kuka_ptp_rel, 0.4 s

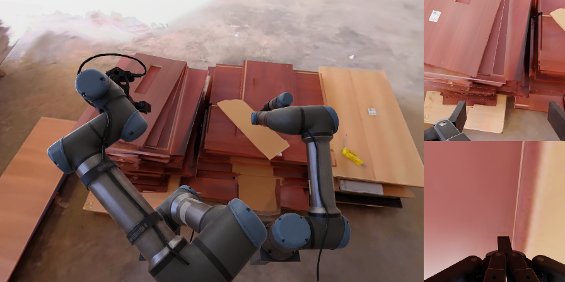R joints -89 -157 -74 -16 105 152, 837 -296 40, 38 27 -88, -53 85 3, 0. L joints -45 -54 -111 -84 71 41, 376 320 610, 46 0 -89, -1 -100 -1, 87. Camera -182 28 1285, 54 0 -84, 1 -100 0

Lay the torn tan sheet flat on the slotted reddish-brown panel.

R: PTP_REL {A1 0.33, A2 0.63, A3 -1.36, A4 0.54, A5 0.00, A6 -0.10}
R: GRIP(0.0)
L: GRIP(87.6)
